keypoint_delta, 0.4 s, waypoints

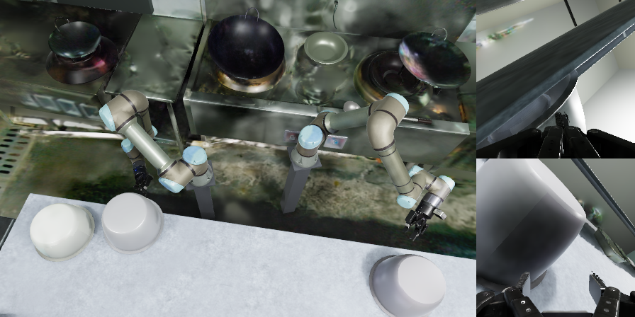R 796 1527 487, -60 35 -72, -69 -68 24, 71. L -515 1674 774, 34 -24 -91, 79 -46 41, 0. Camera 1676, 0 86 51, 100 0 0

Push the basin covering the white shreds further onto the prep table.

R500500500497497501503503499 L519423499479597484464591492
